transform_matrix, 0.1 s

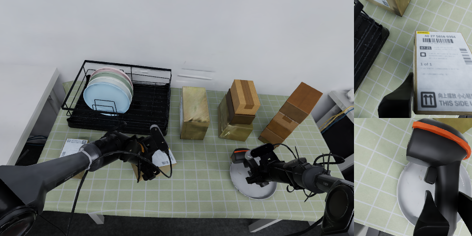R 266 -387 84, 40 2 -91, 30 -95 11, 39. L 314 -13 118, 23 -34 -91, -93 -35 -10, 80. Camera 0 4 765, 60 -16 -79, -12 -99 11
right matrix: 0.866 0.296 0.404 0.266 0.316 -0.949 0.018 -0.387 0.388 0.112 -0.915 0.084; gripper: 0.039
left matrix: 0.290 -0.930 0.227 0.314 -0.872 -0.355 -0.338 -0.013 0.395 -0.100 -0.913 0.118; gripper: 0.080

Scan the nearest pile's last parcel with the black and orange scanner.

right matrix: 0.791 0.321 0.521 0.280 0.403 -0.914 -0.047 -0.364 0.461 0.247 -0.852 0.108; gripper: 0.000
left gripper: 0.040
